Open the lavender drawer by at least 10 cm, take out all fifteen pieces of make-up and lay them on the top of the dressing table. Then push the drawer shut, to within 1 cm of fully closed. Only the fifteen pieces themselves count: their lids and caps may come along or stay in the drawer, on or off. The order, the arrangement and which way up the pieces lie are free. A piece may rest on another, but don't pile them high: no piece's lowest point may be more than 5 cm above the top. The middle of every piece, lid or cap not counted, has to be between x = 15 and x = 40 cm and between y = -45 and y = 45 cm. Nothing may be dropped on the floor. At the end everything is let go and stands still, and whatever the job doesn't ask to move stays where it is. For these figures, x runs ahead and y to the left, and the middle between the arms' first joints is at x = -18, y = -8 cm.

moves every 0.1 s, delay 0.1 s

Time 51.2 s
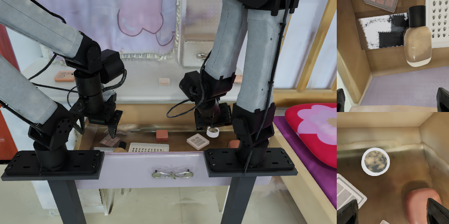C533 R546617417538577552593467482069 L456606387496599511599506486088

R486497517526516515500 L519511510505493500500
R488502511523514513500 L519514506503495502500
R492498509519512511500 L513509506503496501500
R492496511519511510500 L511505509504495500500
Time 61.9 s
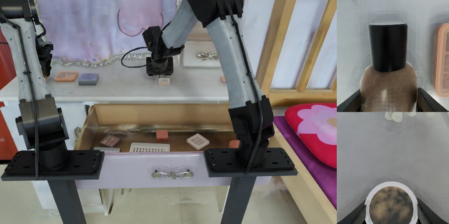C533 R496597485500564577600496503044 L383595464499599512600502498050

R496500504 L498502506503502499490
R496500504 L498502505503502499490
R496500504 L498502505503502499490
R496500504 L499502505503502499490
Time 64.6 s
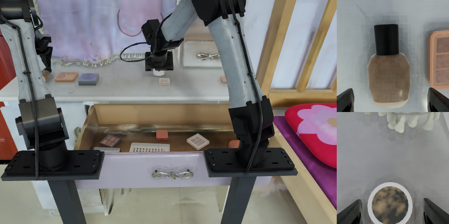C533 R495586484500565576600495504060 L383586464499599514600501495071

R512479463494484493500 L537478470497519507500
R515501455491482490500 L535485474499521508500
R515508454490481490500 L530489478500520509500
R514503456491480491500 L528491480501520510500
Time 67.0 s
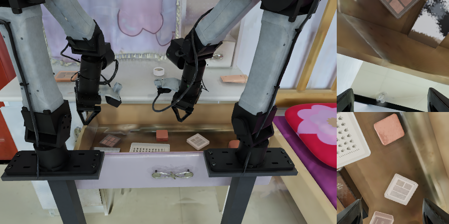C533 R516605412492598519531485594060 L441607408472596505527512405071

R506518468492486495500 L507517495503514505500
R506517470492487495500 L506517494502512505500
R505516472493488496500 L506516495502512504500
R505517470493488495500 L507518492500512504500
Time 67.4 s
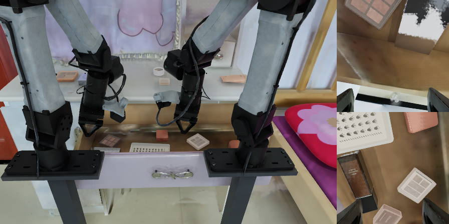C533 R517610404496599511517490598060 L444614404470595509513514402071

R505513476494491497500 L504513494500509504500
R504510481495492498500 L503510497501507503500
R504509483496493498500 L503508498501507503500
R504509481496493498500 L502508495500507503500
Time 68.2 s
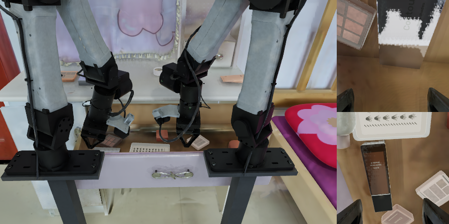C533 R518616396500600505504495600060 L447621400468594512500513401071

R506507485496495498500 L500506496500505503500
R506505487496496498500 L499503497500504503500
R506504488497497499500 L498501498500502503500
R505502489497498499500 L497500499
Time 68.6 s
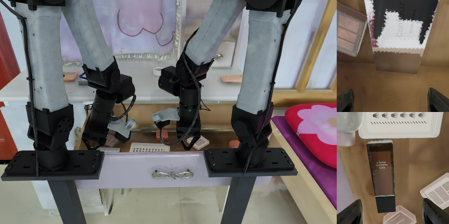C533 R518617395502600504501496600060 L448622399467594513497513401071

R505502490497498499500 L497500499
R504501490497498499500 L497500499
R504501490497498499500 L497499499
R504501491 L498499499
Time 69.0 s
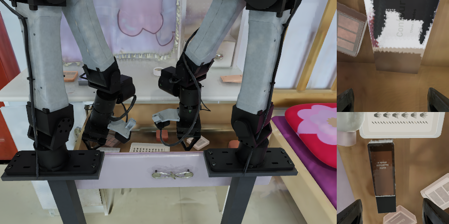C533 R518618394502600504500496600060 L447622399466593513496513401071

R503500494 L498500499
R502499496 L498500498
R501499498 L499500498
L499500498
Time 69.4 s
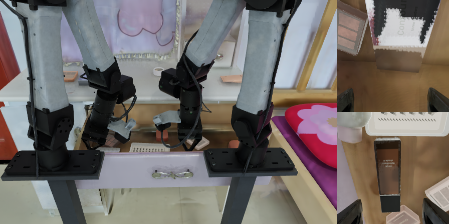C533 R519618393502600502499498600060 L447622399466593514496513401071

L499500498
L499500498
hold
hold
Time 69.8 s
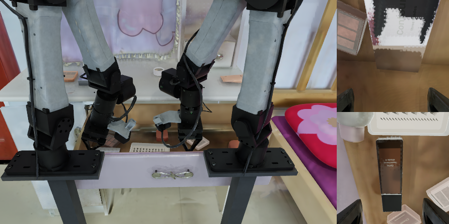C533 R519618393502600501499499600060 L447622399465593513496513401071

hold
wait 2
R500511500500500500495 L501508501
R501523500500500500495 L502516501
R501532500 L504522503500501499500
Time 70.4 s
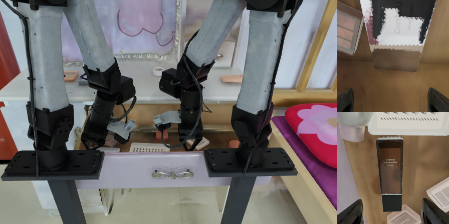C533 R520620392503600501499499600056 L446624398464593511496510401071

R499532503 L506522506502501498500
R494527507503500503500 L508518510504501497500
R492518509504500504500 L509512511505501497500
R493515508504500504500 L507510509504501497500
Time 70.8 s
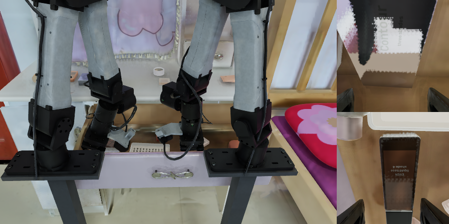C533 R521629391504600499499501600056 L446630397463592510495509401071

R495514506503500503500 L506509507504500497500
R497514504 L504509505503500498500
R498514503 L503509504502500498500
R498512503 L504508505503500498500
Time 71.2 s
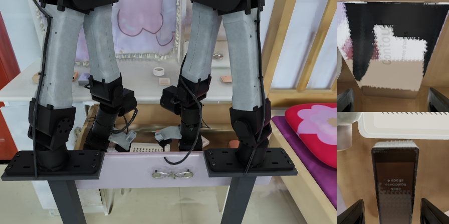C533 R520632391503600501498499600056 L447633398464593511495510401071

R498512503 L504508505503500498500
R499512502 L504507505502500498500
R499510502 L504506505
R500508501 L504504505
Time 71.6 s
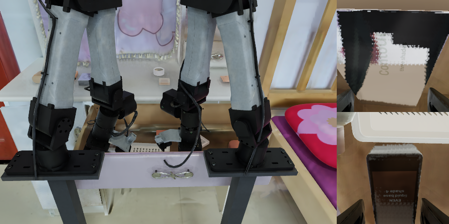C533 R520635391502600501498499600056 L447635397464593511494510401071

R499505502 L504502505502500498500
R500504501 L504501505502500498500
R500504501 L504501505
R500504500 L503501504
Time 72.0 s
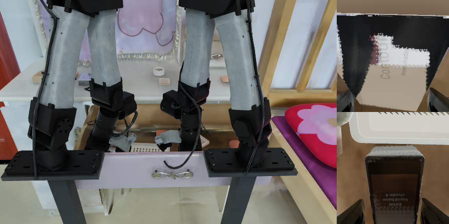C533 R520635392502600502498498600056 L447635398465593512495511401071

R501503500 L502501503
L502501502
hold
hold
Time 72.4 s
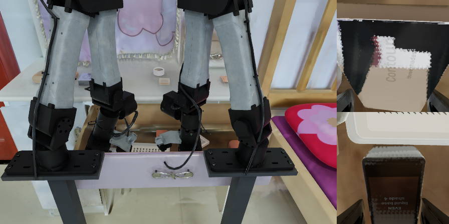C533 R520636392502600502499498600056 L447635399465593513495512401071

hold
hold
hold
R500500500500500500467 L500500499500500500479
R500500500500500500467 L500500499500500500479
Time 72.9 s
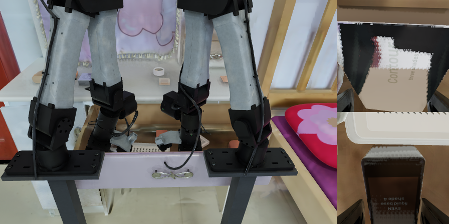C533 R520636392502600502498498600040 L448635399466593513495512401061

R500500500500500500483 L499500499500500500489
R500500500500500500492 L499500500500500500492
R500500500500500500492 L499500500500500500492
R500500500500500500492 L500500500500500500492
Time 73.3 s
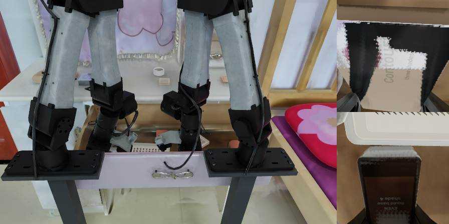C533 R520636392502600502499498600031 L448635399466593513495512401059

R504486500 L506486500
R508471500 L511473501
R511454504 L511454512
R512445508 L508443522499498500490
R515440513498499498490 L499437526497497502490
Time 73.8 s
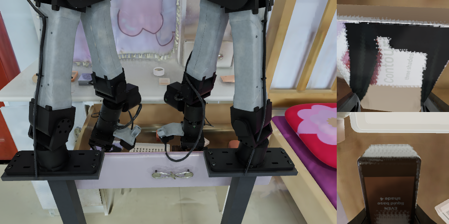C533 R522625395498600505500495600031 L453625404469593517493516401059

R516437518496498496490 L491436524493497504490
R516435525495497496490 L487436520490498505490
R516435528495496496490 L487435520490499505490
R516450523495495496490 L487442516491500504490
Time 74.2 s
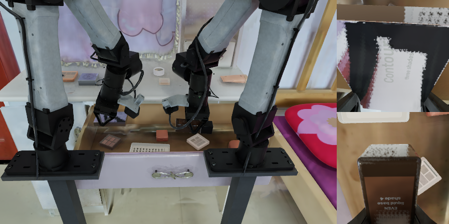C533 R525605407499600506502494600031 L453605418468594515498515401059

R514463518495495497490 L486449512491501503490
R512473517495495497490 L485455509492501503490
R509481512496496498490 L488466504493501502490
R506484518497497499490 L483471508494500502490
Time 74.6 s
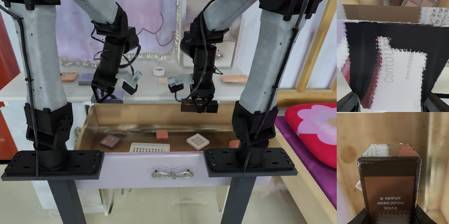C533 R529596415501600503500497600031 L450592425467594511499511401059

R506486523498497499490 L476474511494500502490
R504486525 L475476513495500501490
R504487532 L470481514495500501490
R506488535 L467487513495501501490
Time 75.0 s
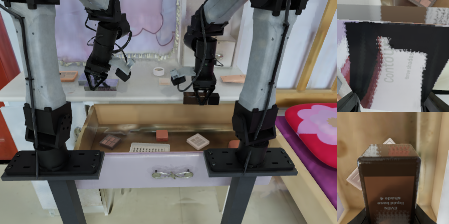C533 R530594422501600501499499600031 L443585430466594508501508400059

R505491527 L474492508495502501490
R505491530 L472496509496502501490
R505490532 L469498510497502501490
R503490527 L476497509
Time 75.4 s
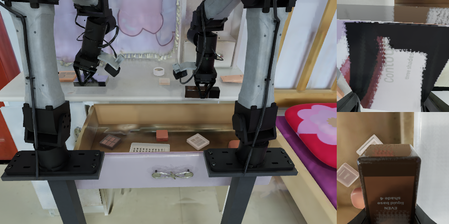C533 R532594432502600500499500600031 L434585433466594503502503400059

R505490531 L471498511
R505490531 L468499514500502500490
R504491527 L475498514
R505491530 L470499516
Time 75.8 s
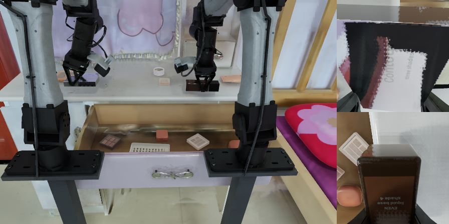C533 R534593444501600501499499600031 L424587435466594500504501400059

R506490530500498500490 L468500516501502500490
R507489540 L462501519501502501490
R508489542 L456502519500501501490
R506491526 L470499515
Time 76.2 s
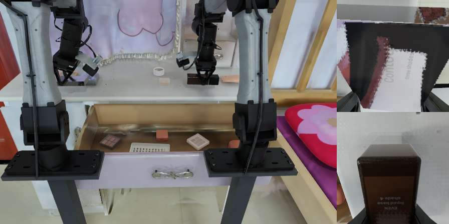C533 R536592456501600502498498600031 L413589439467594498504500400059

R504494520 L475502514
R504496516497498499490 L478503512
R504497521 L477506513501502501490
R504497515 L481503511
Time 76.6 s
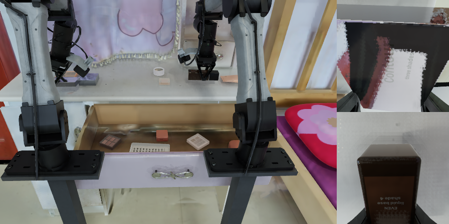C533 R537593464501600502497498600031 L406592441467594497503498400059

R503500506 L487504510
R502502501 L493504508
R501504503 L493506507
R501505504 L493508505
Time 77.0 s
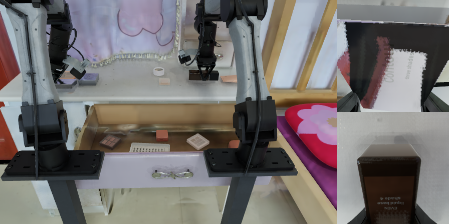C533 R538595465501600500497500600031 L404594443466594499502499400059

R501504505 L494509502
R501503507 L495509501
R501503507 L495509500
R501504507 L495508501
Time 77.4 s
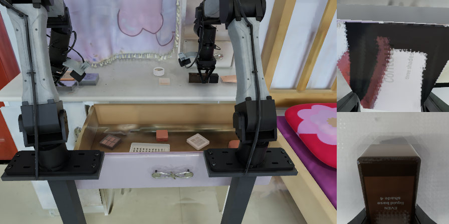C533 R538598466501600499497501600031 L403597444466594499502500400059

R501502505 L495506500
R500500504 L496503500
R500500504 L496501499
R501500504 L497501498
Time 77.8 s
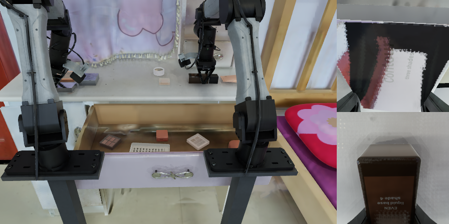C533 R538598466501600499497501600031 L403598444466594500502501400059

R501500504 L497501498
R500500504 L497501498
R500500504 L497501498
R501500503 L498501498
R501500503
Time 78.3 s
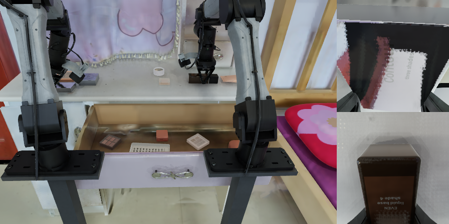C533 R538598467501600500496500600031 L402598444466594500502501400059

hold
hold
hold
hold
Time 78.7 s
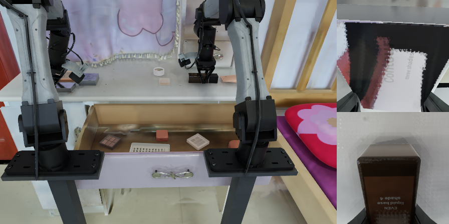C533 R538598467501600501496499600031 L402598444466594500502501400059

hold
R500500499500500500540 L500501499499499500540
R500500499500500500540 L500501499499499500540
R500500499500500500540 L501501499499500500526
R500499498500500500524 L501499500
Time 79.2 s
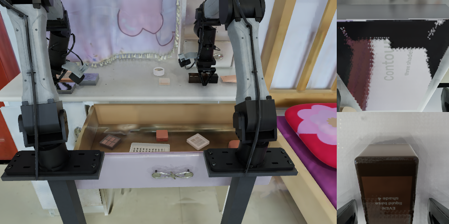C533 R538599468501600501497499600077 L402599444466594499502500400097

R500499498500500500517 L500498500
R500499498500500500505 L500498501
R500499498 L500498501
R500499498 L500498501
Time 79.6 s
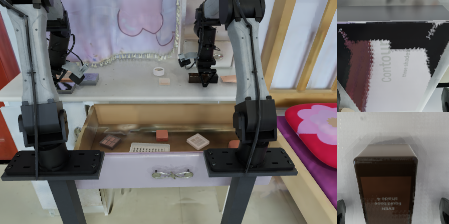C533 R538599468501600501497499600094 L402599443466594498502499400097

L500498502
R500488499 L500482502
R500477499 L500467502
R500460499 L509458497502496500500
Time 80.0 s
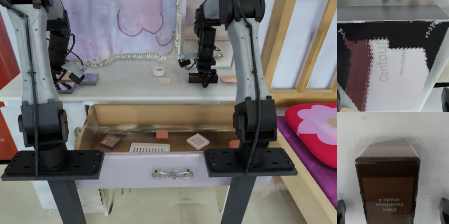C533 R538599467501600500497500600094 L402597443466594497502498400098

R500444500 L519456489502492500500
R504443492 L530467479502487500500
R510449480 L539479476502484501500
R515466468498500498500 L541490474502482501500
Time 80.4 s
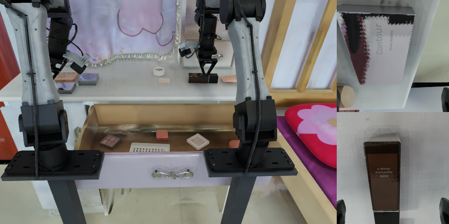C533 R539586468501600502497498600094 L408587441467594496510499401098

R518480465 L540497470501480501500
R519492464498500497500 L538497470502479501500
R519495469 L538495472504478501500
R518494475504500498500 L539495473504478501500
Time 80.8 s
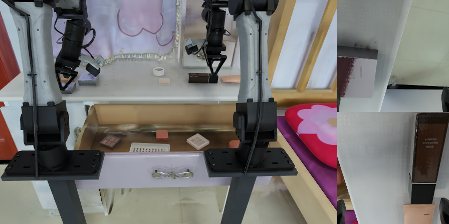C533 R545583455504600496498504600094 L421589432466593489525497403098

R518492479505500498500 L540495473504477501500
R518492480506499498500 L540497472504477500500
R518494480505499497500 L540498471504477500500
R517497478505499497500 L540499471503477499500
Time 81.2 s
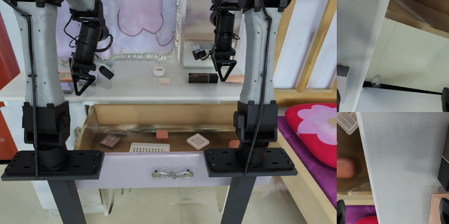C533 R551584445505600497498503600094 L433589425466593484542500409098

R517498478505499497500 L541500472503477499500
R516500478505499498500 L541503472503477499500
R516502479504499497500 L541504471503476499500
R514506480504499497500 L540506471503476499500
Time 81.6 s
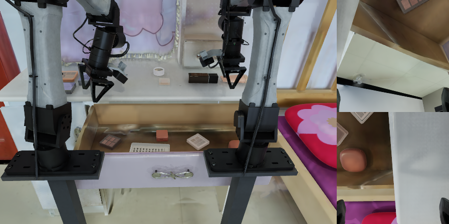C533 R556585435508600497499503600094 L446592417469593480557501418098

R513509481504499497500 L539506473503476499500
R509505490504499498500 L527503480503481499500
R508506491505500498500 L528505482503482499500
R508509490505500498500 L531509480503481499500
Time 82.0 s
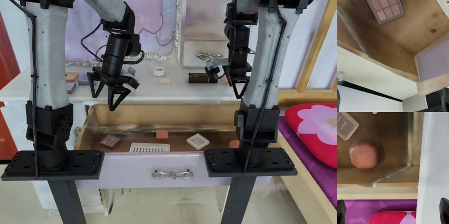C533 R559590428510599498499503600094 L455594411472593476569503428098

R506507491504500498500 L525507485502485499500
R506509492504500497500 L529511484502484499500
R505512493505499497500 L531514483502482499500
R504510493504499498500 L523513486501485500500
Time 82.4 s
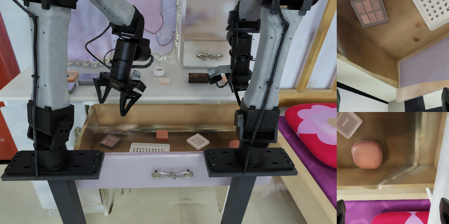C533 R561595422511599498499502600094 L464596406475593475578505438098

R504512493504500498500 L527516482500484499500
R504515495505500497500 L531517482501482499500
R503511496504500498500 L524514485501485500500
R503514496504500498500 L528515483500485499500
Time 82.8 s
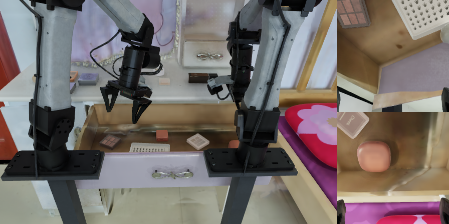C533 R562601416513599496499504600094 L472601401477593473585505447098

R503516498505500498500 L531517483501483499500
R502513498504500498500 L524514486500486500500
R502514497504500498500 L528516483500485500500
R503517497505501497500 L530516481500482499500
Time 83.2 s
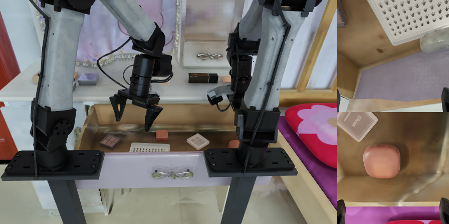C533 R562606414514599498499502600094 L479605397480594471590506457098

R502514497504501498500 L524513485501485499500
R502514497503501498500 L525513484500486499500
R502513501504501498500 L524513486500486500500
R502516497503501498500 L524514486500486500500
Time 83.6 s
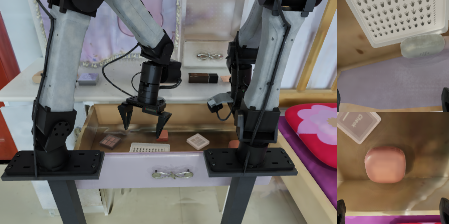C533 R562612410515599500499500600094 L486609392484594470595506469098

R501513497 L519510489500489500500
R501510500502501498500 L516508491500490499500
R501508502503501498500 L514507493500491499500
R501508500 L514507492500492499500
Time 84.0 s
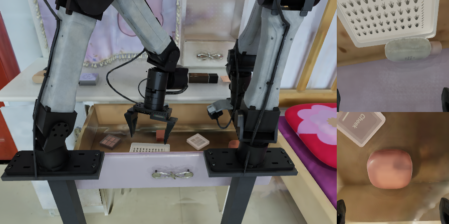C533 R563615408516599500499500600094 L491611390486594469597506477098

R501508499 L513507491500493500500
R501507500 L512506492500493500500
R500507500 L510506493500494500500
R500506499 L510505493499494500500
